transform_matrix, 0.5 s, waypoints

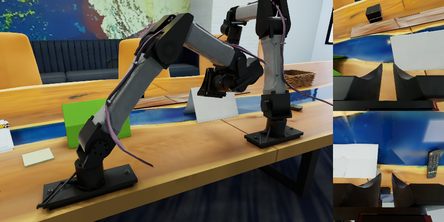R 346 -399 181, 19 -1 -98, -2 -100 1, 25. L 208 -141 141, 98 2 -19, -2 -98 -22, 25. Camera -490 343 363, 85 -40 -33, -43 -90 0
right matrix: 0.981 -0.015 0.192 0.346 -0.013 -1.000 -0.015 -0.399 0.192 0.012 -0.981 0.181; gripper: 0.025
left matrix: 0.191 -0.017 0.981 0.208 -0.216 -0.976 0.025 -0.141 0.958 -0.217 -0.190 0.141; gripper: 0.025

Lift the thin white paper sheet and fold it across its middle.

right matrix: 0.979 0.011 0.203 0.348 0.010 -1.000 0.006 -0.400 0.204 -0.004 -0.979 0.180
left matrix: 0.215 -0.003 0.977 0.203 -0.020 -1.000 0.002 -0.151 0.976 -0.020 -0.215 0.157
